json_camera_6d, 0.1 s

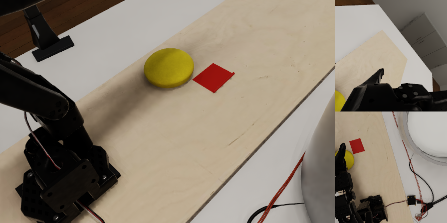R 45 -189 357, 68 -30 67, 60 -30 -74, 104. Camera 312, -11 -65 -76
{"arm": {"position": [0.045, -0.189, 0.357], "rotation": [-0.427, -0.904, 0.027, 0.598, -0.305, -0.741], "gripper": 0.104}}

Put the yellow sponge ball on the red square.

{"arm": {"position": [0.009, -0.161, 0.385], "rotation": [-0.135, -0.981, -0.138, 0.804, -0.027, -0.594], "gripper": 0.104}}
